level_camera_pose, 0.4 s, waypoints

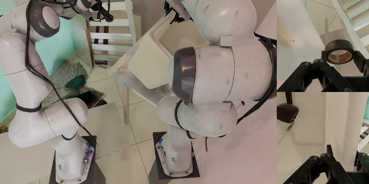R 171 497 799, -28 91 32, -74 -41 53, 35. L -168 663 1064, 44 82 36, -64 0 77, 53. Camera 916, 3 81 58, 100 -4 0
R543624450472591532426459553035 L458666516544582536436500577053

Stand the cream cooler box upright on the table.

R565632442495592538447465578000 L458666516544582536436500577013
